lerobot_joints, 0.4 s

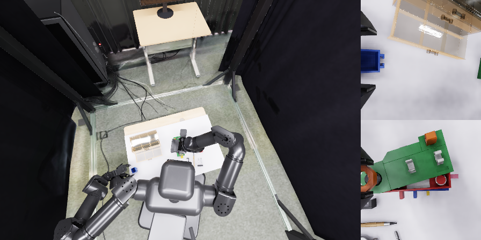R joints -119 -13 133 -129 167 -9 -44, 281 -18 144, 0 0 -100, 0 -100 0, 35. L joints -77 143 -129 -134 16 -4 -43, 102 362 91, 32 -50 -80, -85 -53 -1, 70. Camera 66 -6 1294, 38 2 -92, 8 -100 2
{"right_j1.pos": -119.1, "right_j2.pos": -13.5, "right_j3.pos": 133.4, "right_j4.pos": -129.0, "right_j5.pos": 167.0, "right_j6.pos": -8.6, "right_j7.pos": -44.0, "right_grip.pos": 34, "left_j1.pos": -76.8, "left_j2.pos": 143.3, "left_j3.pos": -128.6, "left_j4.pos": -134.4, "left_j5.pos": 16.3, "left_j6.pos": -3.5, "left_j7.pos": -42.5, "left_grip.pos": 67}

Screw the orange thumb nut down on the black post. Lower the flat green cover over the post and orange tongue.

{"right_j1.pos": -119.1, "right_j2.pos": -13.5, "right_j3.pos": 133.4, "right_j4.pos": -129.0, "right_j5.pos": 167.0, "right_j6.pos": -8.6, "right_j7.pos": -44.0, "right_grip.pos": 0, "left_j1.pos": -76.2, "left_j2.pos": 143.0, "left_j3.pos": -129.0, "left_j4.pos": -133.1, "left_j5.pos": 17.2, "left_j6.pos": -4.8, "left_j7.pos": -42.3, "left_grip.pos": 68}
